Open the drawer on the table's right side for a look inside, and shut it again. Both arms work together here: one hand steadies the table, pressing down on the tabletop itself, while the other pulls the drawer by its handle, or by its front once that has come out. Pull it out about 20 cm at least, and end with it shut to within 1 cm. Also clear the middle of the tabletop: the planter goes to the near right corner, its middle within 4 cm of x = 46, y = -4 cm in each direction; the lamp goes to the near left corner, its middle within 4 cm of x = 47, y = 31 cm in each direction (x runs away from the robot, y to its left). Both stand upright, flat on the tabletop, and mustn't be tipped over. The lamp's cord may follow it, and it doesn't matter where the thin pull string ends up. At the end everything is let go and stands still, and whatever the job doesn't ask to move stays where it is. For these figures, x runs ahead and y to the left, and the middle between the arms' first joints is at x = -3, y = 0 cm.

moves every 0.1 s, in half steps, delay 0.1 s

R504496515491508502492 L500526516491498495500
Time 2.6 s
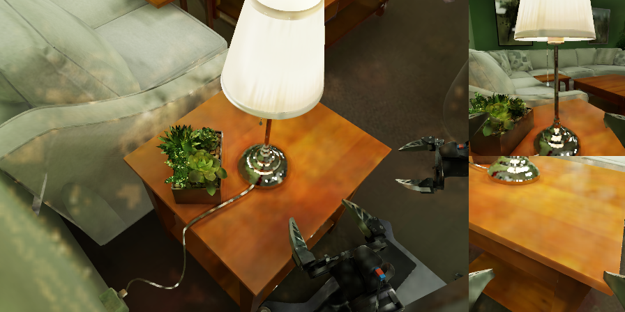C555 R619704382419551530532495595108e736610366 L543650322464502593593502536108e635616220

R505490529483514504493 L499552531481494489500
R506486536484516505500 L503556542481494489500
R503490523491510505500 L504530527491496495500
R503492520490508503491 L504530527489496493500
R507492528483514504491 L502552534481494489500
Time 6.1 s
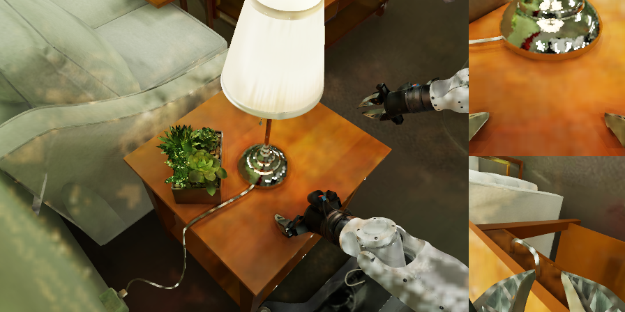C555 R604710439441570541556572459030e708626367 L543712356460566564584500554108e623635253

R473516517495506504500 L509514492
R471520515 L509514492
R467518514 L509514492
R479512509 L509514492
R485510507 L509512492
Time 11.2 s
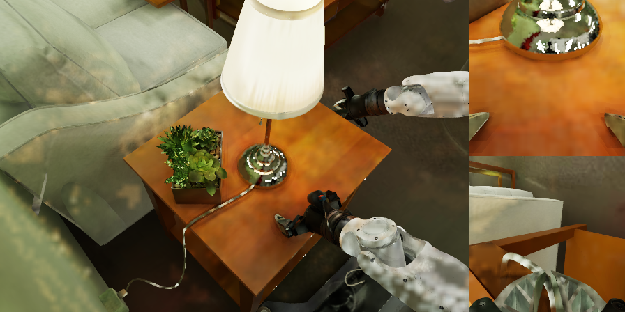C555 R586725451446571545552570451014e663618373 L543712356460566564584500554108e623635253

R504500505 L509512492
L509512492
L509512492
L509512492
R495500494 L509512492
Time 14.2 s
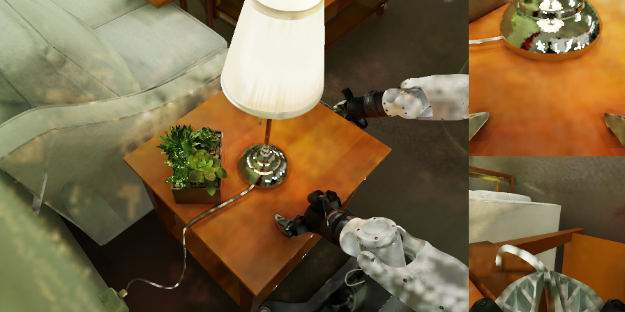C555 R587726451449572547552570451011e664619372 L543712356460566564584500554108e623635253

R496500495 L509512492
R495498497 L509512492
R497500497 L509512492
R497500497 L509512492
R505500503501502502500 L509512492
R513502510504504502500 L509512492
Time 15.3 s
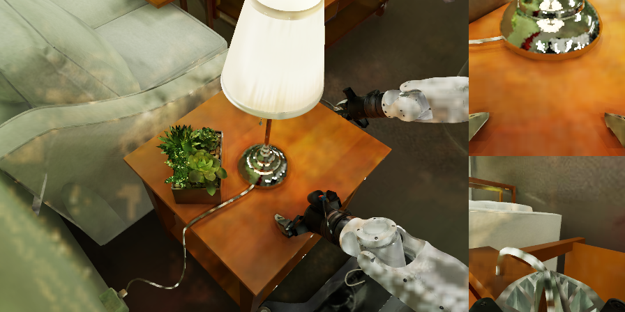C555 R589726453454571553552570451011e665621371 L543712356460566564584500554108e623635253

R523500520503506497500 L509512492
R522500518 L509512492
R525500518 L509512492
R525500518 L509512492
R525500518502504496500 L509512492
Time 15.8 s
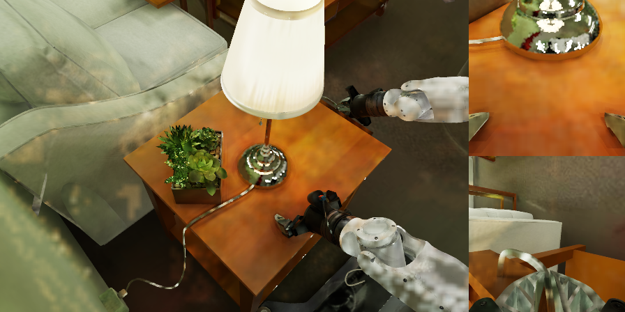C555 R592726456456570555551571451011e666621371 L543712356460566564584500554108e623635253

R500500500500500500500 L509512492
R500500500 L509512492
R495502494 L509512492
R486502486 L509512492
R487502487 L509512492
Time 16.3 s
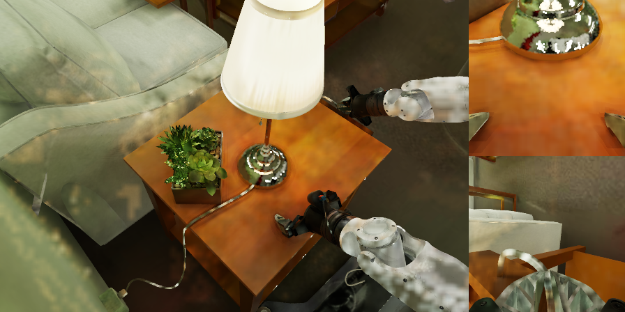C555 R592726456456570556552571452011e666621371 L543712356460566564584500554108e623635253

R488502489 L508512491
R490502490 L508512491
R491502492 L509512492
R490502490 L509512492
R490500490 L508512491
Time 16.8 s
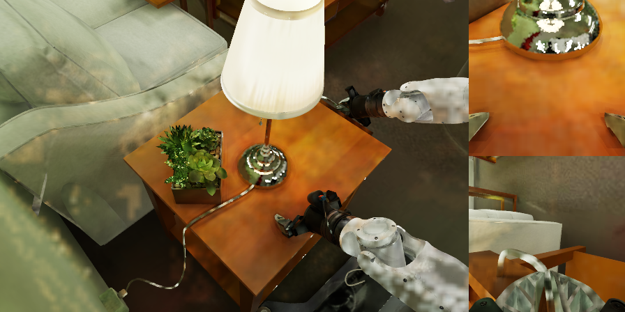C555 R592726456456570556551571452011e665621370 L543712356460566564584500554108e623635253

R491500492 L508512491
R493500495 L509512492
R496500495 L509512492
R496500495 L508512491
R497500497 L508512491
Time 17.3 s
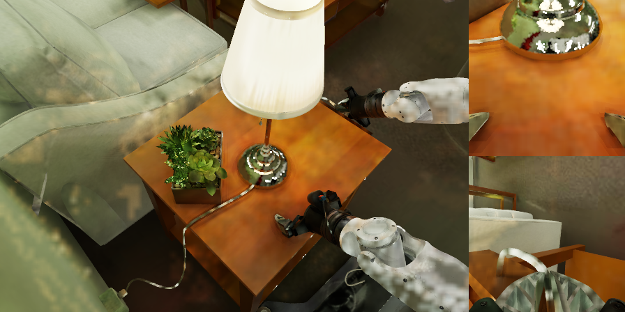C555 R591726455456570556552571451011e665621370 L543712356460566564584500554108e623635253

L509512492
L509512492
R504500505 L509512492
R509500508 L508512491
R514500514 L508512491
R519500518 L509512492
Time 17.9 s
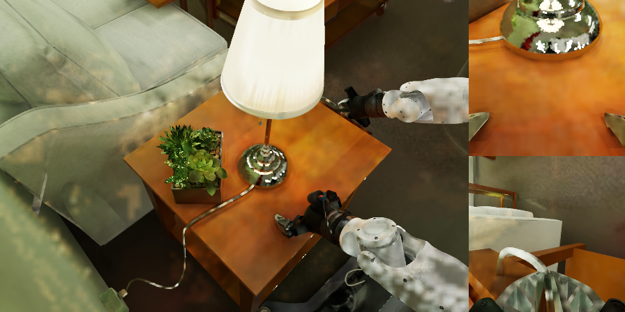C555 R591726455455570555552571452011e665621371 L543712356460566564584500554108e623635253

R518500516 L509512492
R517498515 L508512491
R521498517 L508512491
R522498518 L509512492
R522498518 L509512492
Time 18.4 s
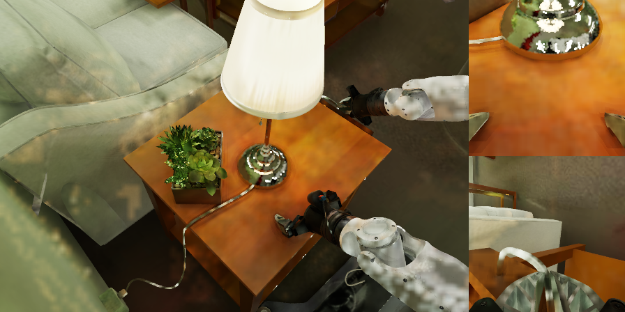C555 R593726456455570555552571452011e666621371 L543712356460566564584500554108e623635253

R522498518 L508512491
R521500519 L508512491
R518500516 L509512492
R513500510 L509512492
R507500505 L508512491
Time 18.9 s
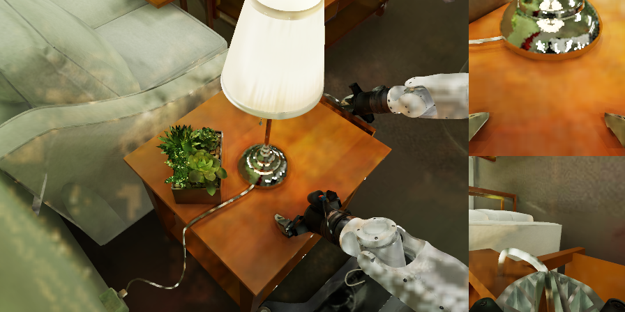C555 R595726459455570555552571452011e667620372 L543712356460566564584500554108e623635253

R507500505 L508512491
R507500505 L509512492
R507500505 L509512492
R507500505 L508512491
R507500505 L508512491
R507500505 L509512492
R507500505 L509512492
R507500505 L508512491
R507500505 L508512491
R507500505 L509512492
R507500505500502497517 L509512492
R507500505500502497517 L508512491
R501500502500500500510 L508512491
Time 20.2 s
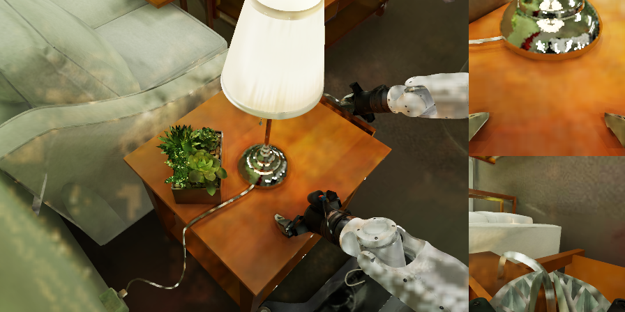C555 R596726459456571556552570451021e667620372 L543712356460566564584500554108e623635253

L509512492
L509512492
L508512491
L508512491
R506488488 L509512492
R512480480 L509512492
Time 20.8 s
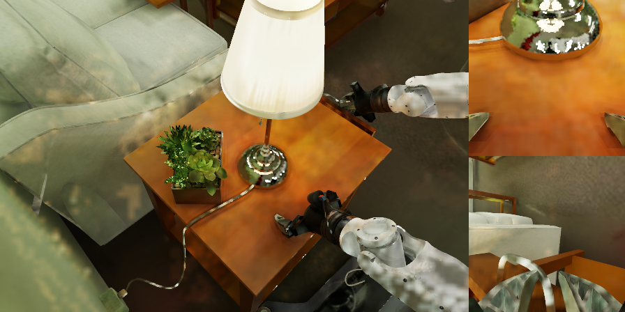C555 R596725459456571556552570451026e669621372 L543712356460566564584500554108e623635253

R526466469 L508512491
R522454451493498498495 L508512491
R514448437486496498495 L509512492
R497452438482494497486 L509512492
R491468448481492495488 L508512491
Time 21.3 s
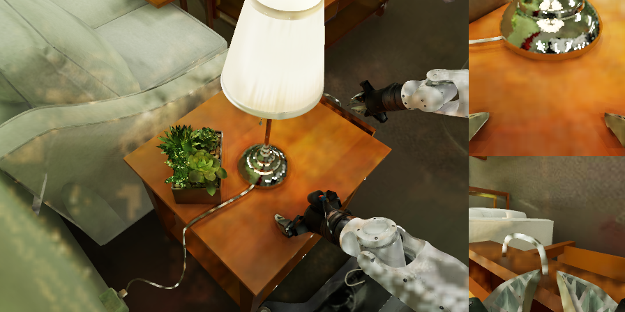C555 R600716448458576549554565447020e691628369 L543712356460566564584500554108e623635253

R487476459482494497494 L508512491
R495488478490498498500 L509512492
R495486484493498498488 L509512492
R498490478489498496488 L508512491
R495486481490498498500 L508512491
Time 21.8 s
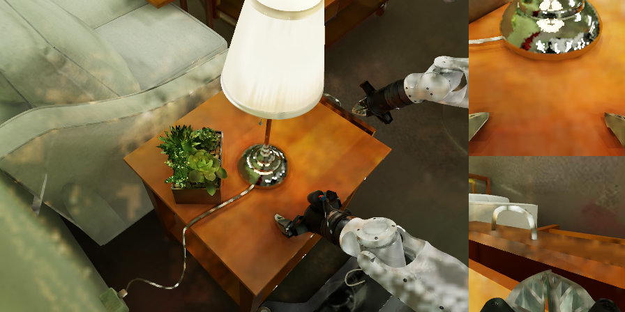C555 R599712439459583537558556441001e694627370 L543712356460566564584500554108e623635253

R496488485494498499500 L509512492
R497492487496498498500 L509512492
R498494488495498497500 L508512491
R498494488494498499500 L508512491
R496492488494498499500 L509512492
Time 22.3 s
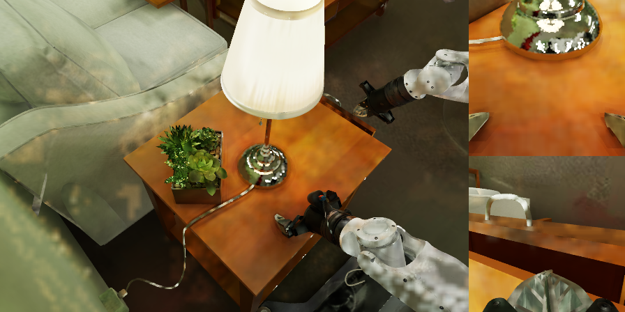C555 R598710435459586532560551439000e694626371 L543712356460566564584500554108e623635253

R500496490 L509512492
R499496496 L508512491
L508512491
L509512492
R503502497 L509512492
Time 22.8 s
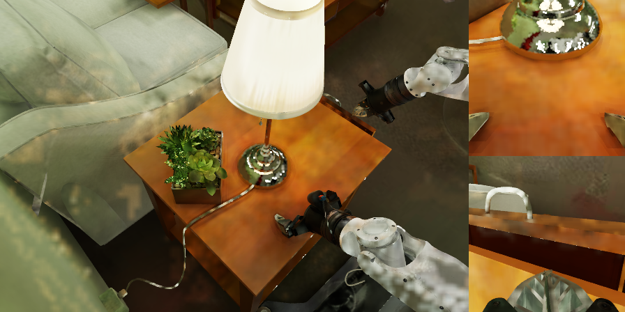C555 R597709433460587530561550438000e693626371 L543712356460566564584500554108e623635253

R503502497 L508512491
R503502497 L508512491
R503504497 L509512492
R503504497 L509512492
R503504497 L508512491
R503504497 L508512491
R503504497 L509512492
L509512492
L508512491
L508512491
L509512492
R502522509497498500500 L509512492
R504542517 L508512491
R498548517497500500500 L508512491
R492550509 L509512492
R499538511499500498500 L509512492
R510528515502502496500 L508512491
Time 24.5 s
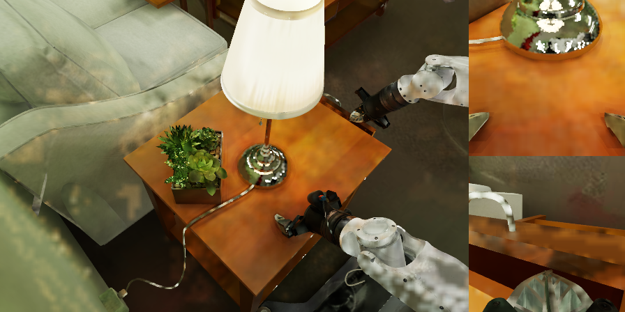C555 R598720436460587527562548437000e688626372 L543712356460566564584500554108e623635253

R525510534505504496500 L508512491
R535502541505502496500 L509512492
R555498559506504495500 L509512492
R565498565508506494500 L508512491
R547498549506506495500 L508512491
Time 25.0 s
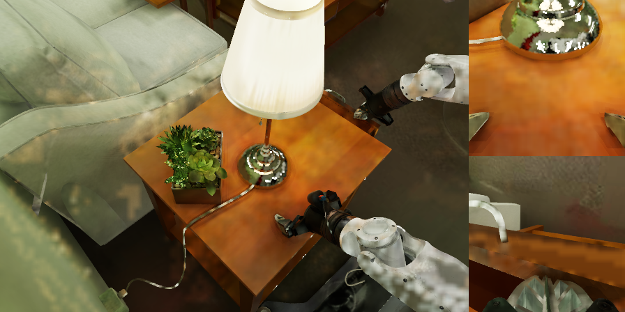C555 R605722444463588530562548438000e688624374 L543712356460566564584500554108e623635253

R544498545505504496500 L509512492
R549496551505504496500 L509512492
R543496547505504496500 L508512491
R546496548506506495500 L508512491
R539496543506504495500 L509512492
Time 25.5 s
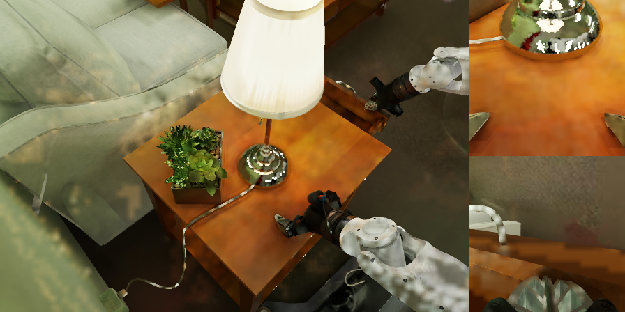C555 R616722454467588534561548437000e690622377 L543712356460566564584500554108e623635253

R541496544505504496500 L509512492
R528496531 L508512491
R524496527504502499500 L508512491
R520496525 L509512492
R524496527503502497500 L509512492
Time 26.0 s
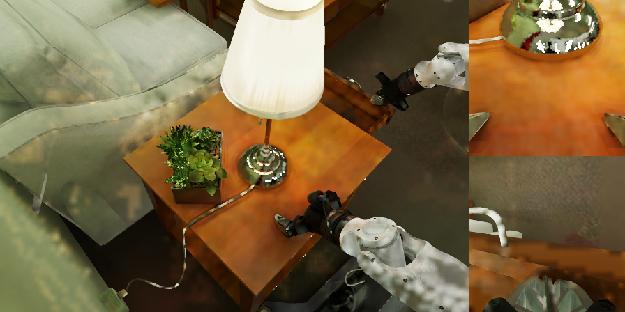C555 R622722460468587537561548438000e691621378 L543712356460566564584500554108e623635253

R524496524505504496500 L508512491
R518496519 L508512491
R514498517 L509512492
R515498516 L509512492
R517498517 L508512491
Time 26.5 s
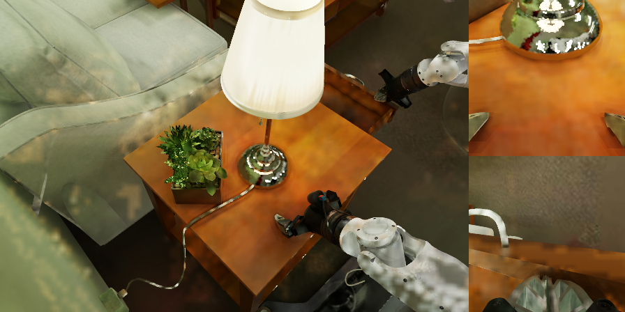C555 R626722463470587539561549438000e691620379 L543712356460566564584500554108e623635253

R517496517503502497500 L508512491
R511496514 L509512492
R508496509 L509512492
R503498507 L508512491
R503498507 L508512491
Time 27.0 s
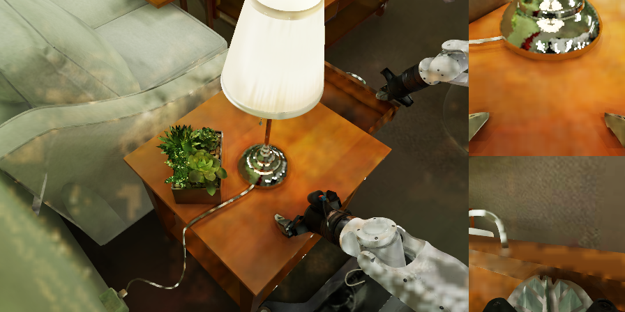C555 R628722465471587540561549437000e691620379 L543712356460566564584500554108e623635253

R502498506 L509512492
R501496504 L509512492
R501496504 L508512491
R501496504 L508512491
R501498504 L509512492
R501498504 L509512492
R503498503 L508512491
L508512491
R501498504 L509512492
L509512492
L508512491
R500468500500512510500 L508512491
R500438497501524520500 L509512492
R526452510510508525525 L509512492
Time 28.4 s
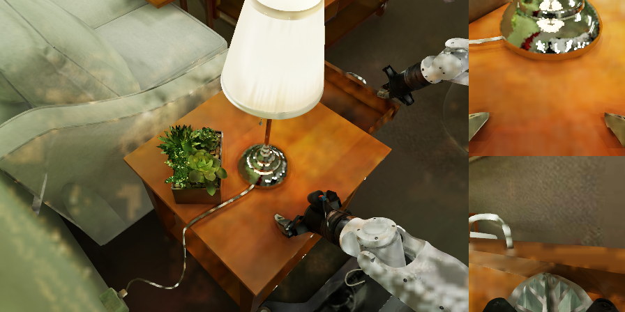C555 R628718466470586542554551433000e695620378 L543712356460566564584500554108e623635253

R549476522518492526525 L508512491
R554498516512494511516 L508512491
R541504516513490510538 L509512492
R529500523521482519536 L509512492
R528514516518484516540 L508512491
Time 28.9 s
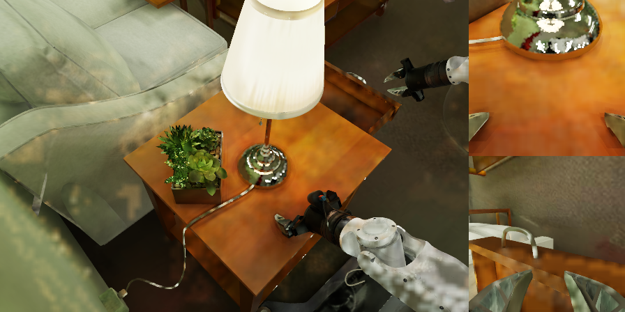C555 R635713470451572550547570445045e708621375 L543712356460566564584500554108e623635253

R497514505514484514540 L508512491
R458506477508482514540 L509512492
R448502457506480511525 L509512492
R455500457503482507510 L508512491
R456504448502484506500 L508512491
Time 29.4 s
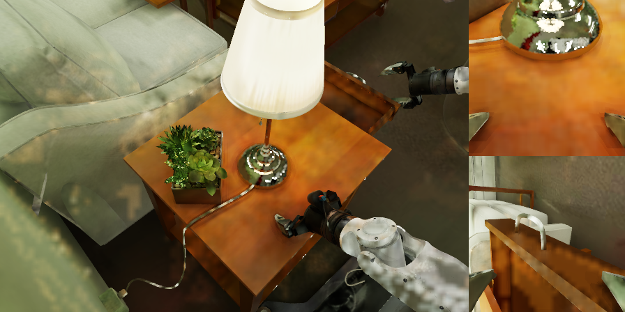C555 R632714468436560549545580461106e706622375 L543712356460566564584500554108e623635253

R446504439501480507500 L509512492
R448506442501482507500 L509512492
R449504443501484507500 L508512491
R447502440501482507500 L508512491
R449502443501482507500 L509512492
